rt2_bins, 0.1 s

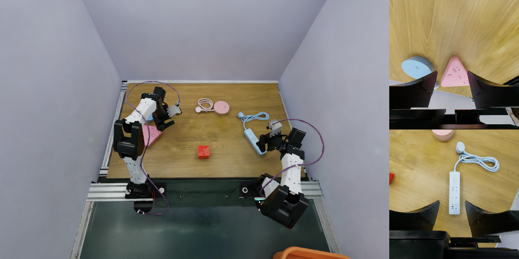R 241 -327 109, 74 34 -58, 42 -91 0, 69. L 365 242 78, 12 -17 -98, -93 -36 -5, 80. Camera -162 59 955, 49 -2 -87, -1 -100 1

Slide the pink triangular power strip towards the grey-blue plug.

0 128 128 128 128 128 128 40 129 127 134 128 128 128 12
